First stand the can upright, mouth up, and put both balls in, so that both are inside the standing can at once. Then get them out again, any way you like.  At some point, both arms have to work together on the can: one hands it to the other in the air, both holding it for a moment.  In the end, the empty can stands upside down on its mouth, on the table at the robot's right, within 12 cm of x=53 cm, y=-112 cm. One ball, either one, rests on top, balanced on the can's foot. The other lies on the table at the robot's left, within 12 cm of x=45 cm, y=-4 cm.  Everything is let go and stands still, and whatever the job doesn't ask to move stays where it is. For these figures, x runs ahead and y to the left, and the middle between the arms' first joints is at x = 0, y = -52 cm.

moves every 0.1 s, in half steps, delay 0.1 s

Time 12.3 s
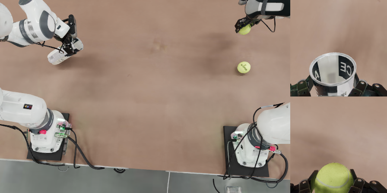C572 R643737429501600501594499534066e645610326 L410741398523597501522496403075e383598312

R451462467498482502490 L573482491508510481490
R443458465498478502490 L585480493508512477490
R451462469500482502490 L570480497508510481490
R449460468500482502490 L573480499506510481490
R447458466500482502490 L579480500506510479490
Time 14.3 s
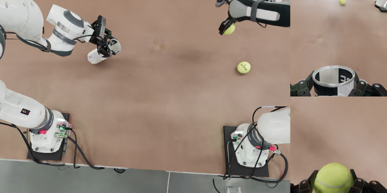C572 R608714411503600500574498567066e637600304 L469733394571571497500496400075e392601322

R437460466499482506490 L576506506501508482490
R432456463497480508490 L589504504502510478490
R443462467497484508490 L570506505503508484490
R439462468497484508490 L574508506501508484490
R434460470497484506490 L579508504501508482490
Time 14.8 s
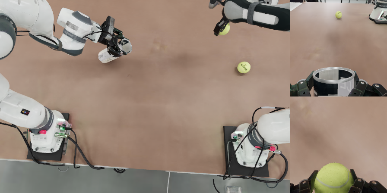C572 R598708406503600501567497574066e635599300 L483732394580560493495496400075e395604329

R427458466497482506490 L589506502500510480490
R436462472497484508490 L571510503501508484490
R434462472497482508490 L573514503501508484490
R430464471497482508490 L577514504501508482490
R422462469497480508490 L587512502500510480490
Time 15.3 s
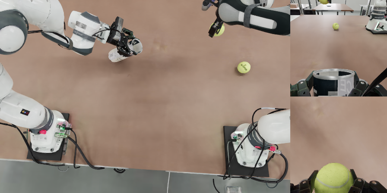C572 R589704401503600501560497580066e634598296 L498730393587548488489496401075e399609337

R432468473497484508490 L571514503501508486490
R430470473497482508490 L575516504499508486490
R428472470497482508490 L581516503499508484490
R421472467497480508490 L591514501500510480490
R432474471495484507490 L573516501501508484490
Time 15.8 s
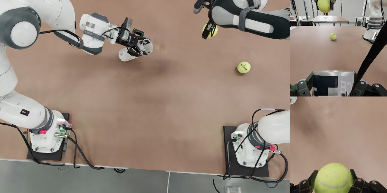C572 R577700396503600502551497586066e633598294 L515729393592534482483496402075e404617345

R434476472495484505490 L577520502499508484490
R438480472495484505490 L581520501499508482490
R434482473495484507490 L592518499500510480490
R443484479495486507490 L578522498501508484490
R500500500500500500490 L500500500500500500490
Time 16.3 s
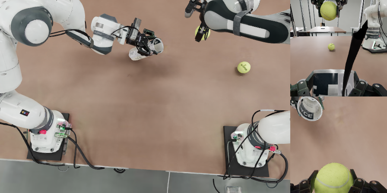C572 R568698391503600502544497590066e632598293 L526727393595523478479496402075e408623351

R500500500500500500490 L500500500500500500490
R504500503 L484502501
L484502497
R498496502 L487502495
R498496502 L487504492
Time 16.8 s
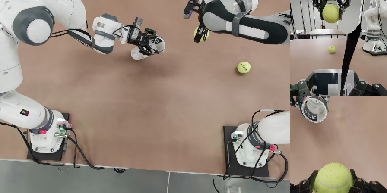C572 R569698390503600502544497590066e631598293 L527727394595521478478497402074e408624352

R498496502 L487504492
R498496502 L493496495504500509490
R498496502 L496488497510500514490
R498496502 L494496497512500523490
R498496502 L493508493512502533490
R498496502 L490530488510502543490
R498496502 L486546487509502549490
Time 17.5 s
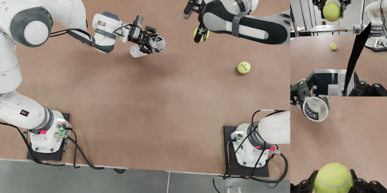C572 R568698390503600502544497590066e631598293 L528726395594529481480500402074e409622349

L483564491510502555490
L481574494510502557490
L482580501512502557490
L484582507512500557490
L489584514514498556490
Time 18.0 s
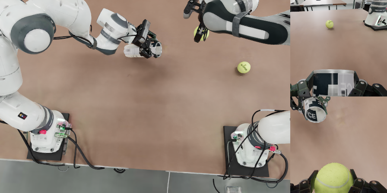C572 R568698391503600502544497590066e631598293 L524740392577561481478499403074e415620344

L495588517514498556490
L498594520513498549490
L502598523512498545490
L503594525511498539490
L503586525512498535490
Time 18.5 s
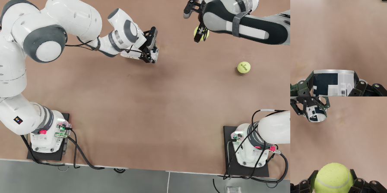C572 R568698391503600502544497590066e631598293 L521754391555582485478497403074e423623340

L507562526511498528490
L510542524510498522490
L512522525510498514490
L510512524508498510490
L508508522507500505490
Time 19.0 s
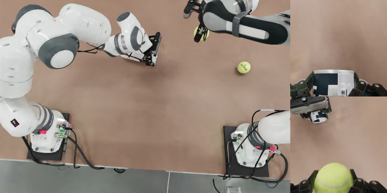C572 R568698391503600502544497590066e631598293 L521761392546588487478497402074e429628339

L506508521507500505490
L509508520507500505514
L509508518505500505512
L509508516506498503512
L508508510504498503507
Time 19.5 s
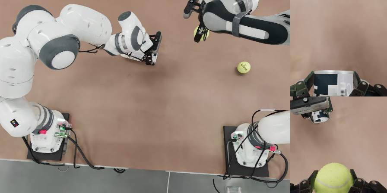C572 R568698391503600502544497590066e631598293 L521761393544589489478498402082e430628338

L503508505
L502506502
hold
hold
L498496500
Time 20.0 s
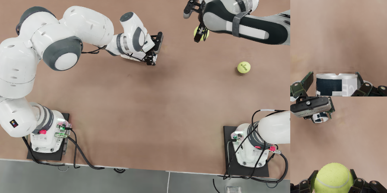C572 R568698391503600502544497590066e631598293 L522763395543590490479500402086e431629338

L498496500
L498498498
L490480500
L481464503
L460434505501500504500
L442408506500500510500
L419400499501502527500
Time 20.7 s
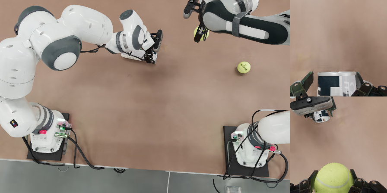C572 R568698391503600502544497590066e631598293 L521759398542590492479501402086e430628337

L402400492503502539500
L403418484504500545500
L417440478505500542500
L431464477504500535500
L449484476500500522500
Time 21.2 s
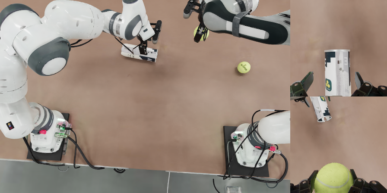C572 R568698391503600502544497590066e631598293 L508744401520598497479502402086e426619329

L455492479498500520500
L456492484499502518500
L458488486498502520500
L464482485497500518500
L472480485497500514500
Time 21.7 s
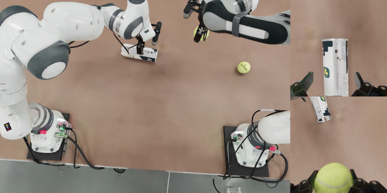C572 R568698391503600502544497590066e631598293 L502743401507600500479502402086e426618327

L476480487498500512500
L474480487497502514500
L474482487497502514500
L480482488496502509500
L484486487495500505500
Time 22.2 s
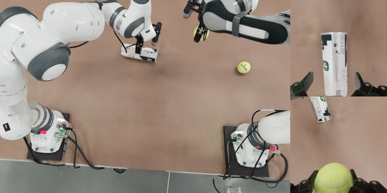C572 R568698391503600502544497590066e631598293 L499742401499600502479502402086e427617325

L486488487495500503500
L486490485495500503500
L488490486495502503500
L489490484495502503500
L490490486
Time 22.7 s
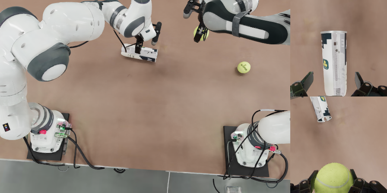C572 R568698391503600502544497590066e631598293 L498741401498600501479501402086e427617325

L494492491
L495494495
L496500497
L496502497
L496504497
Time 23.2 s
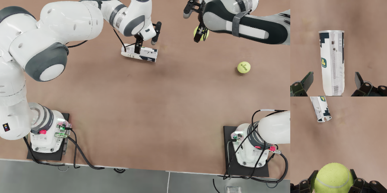C572 R568698391503600502544497590066e631598293 L497740400497600500479499402086e426617325

L496504497
L498504498
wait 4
L498518512500498498500
L496534520501494496500
L498564524501494496500
L503590525501494496500
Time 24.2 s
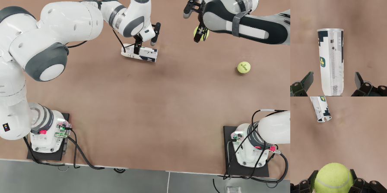C572 R568698391503600502544497590066e631598293 L496741400497600500479500402086e426617325

L510588520499496496500
L516596511497496495500
L517596507497498493500
L519582508497498493500
L517570507497498493500
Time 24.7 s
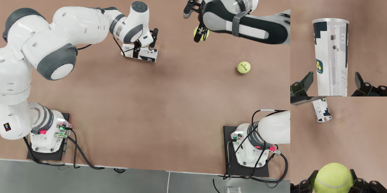C572 R568698391503600502544497590066e631598293 L494755402496600501481501402086e430622328

L517548507497498493500
L517530507497498493500
L519518508495498493500
L519514508495498493500
L519512508495498493500
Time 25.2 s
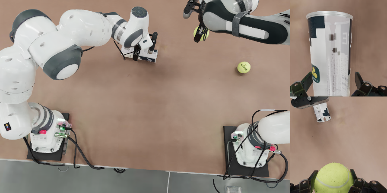C572 R568698391503600502544497590066e631598293 L494761401495600502481501402086e433625330

L519512508497498493500
L519512508497498493460
L515512509499500496460
L511510506500500498460
L505506505500500500460
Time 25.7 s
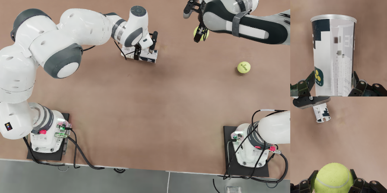C572 R568698391503600502544497590066e631598293 L496762402499600500482500402074e432626331

L504506503500500500460
L504506503500500500460
L502506500
L502506500
L502506500
L502506500
L504484501
R498500500 L506462499
R496500499 L513434496499500494490
R492498499 L516410493496502489490
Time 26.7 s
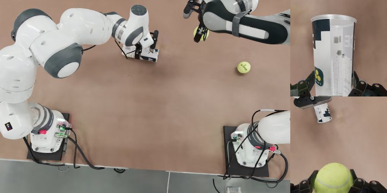C572 R568698391503600502544497590066e631598293 L498760404501600501482501402074e431625331

R492498499500498500490 L511402486494502489490
R489498496 L520396477490502478490
R489498496500498502490 L530398471488502467490
R489498496 L520422469489502472490
R489498496 L520438469489504470490
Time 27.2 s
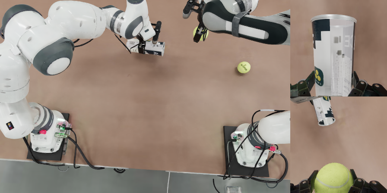C572 R567697390503600502543497590066e631598293 L506746404514599498481500402074e427621331

R487498495498496502490 L527450466490504464490
R485498495 L537458464490504457490
R483498495 L539462465490504453490
R481498494 L539466465490504453490
R481498494497496504490 L539466466490504455490
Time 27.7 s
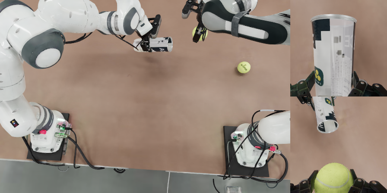C572 R566697390502600501542498591066e631598293 L517739402544589489478499402074e421619335

R481498494 L539470466490504455490
R483498495 L542472469490504455490
R483498495 L544480470490504455490
R483498495500496502490 L546488470488504455490
R481498494 L550490471486506455490
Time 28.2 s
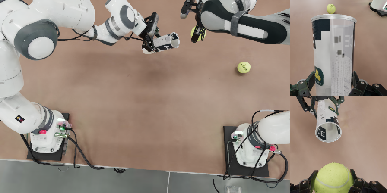C572 R564696389501600501541498591066e631598294 L526734399568572484477500403074e416620341

R481498494 L556490472486508453490
R481498494498496502490 L561488477484508452490
R483498495 L565488478485508450490
R483498495 L567490478485508450490
R485498495497496504490 L567492478485508450490
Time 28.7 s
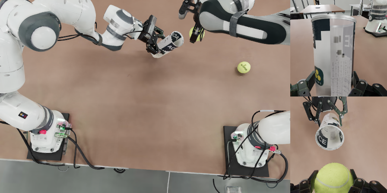C572 R562696388501600501540499592066e631599294 L537733396587543477474500403074e415628351

R485498495 L569498476485508450490
R487498495 L569504476485508450490
R491500496 L553504479488506463490
R491500496 L548510480489506470490
R492500497 L542510479491506474490
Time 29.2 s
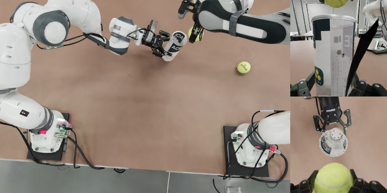C572 R561696388500600500539500592066e630599294 L546734394595518473472500404074e416640360

R492500499 L541506477490506476490
R494500499 L533504478493506482490
R496500499 L527508476494506487490
L520506477496506491490
L517506475495506493490
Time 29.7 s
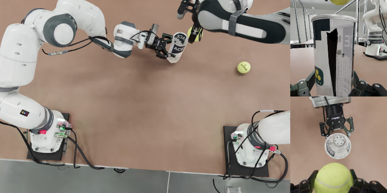C572 R560696388500600500539500592066e630599294 L552737395596505472472500404074e418651365

L517508473497506493490
L516510470497506495490
L516510468497506495490
L514506468497506495490
L514500470496506497490
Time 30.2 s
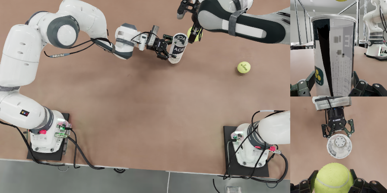C572 R560696388500600500539500592066e630599295 L553740395596503472472500404074e418655366

L512496470498506498490
L510494469498506500490
L510494469498508500490
L510494467498508500490
L507496471498506500490
